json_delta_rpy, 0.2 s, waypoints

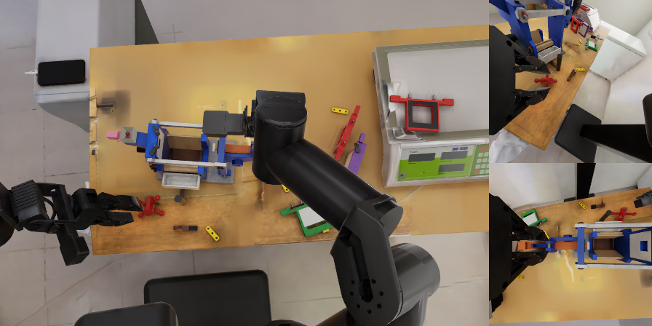R 438 -246 160, 0 0 -100, 99 -13 0, 20. L 324 79 78, 0 -61 -79, -50 69 -53, 37. Camera 206 -187 1113, 21 -1 -98, -6 -100 0

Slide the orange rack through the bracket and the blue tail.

{"right": {"position": {"x": 1.1, "y": 5.5, "z": 0.0}, "rotation": {"roll": -0.1, "pitch": -0.1, "yaw": -0.1}, "grip": 0.00}, "left": {"position": {"x": -0.2, "y": 0.1, "z": -0.1}, "rotation": {"roll": 0.1, "pitch": 0.0, "yaw": 0.0}}}
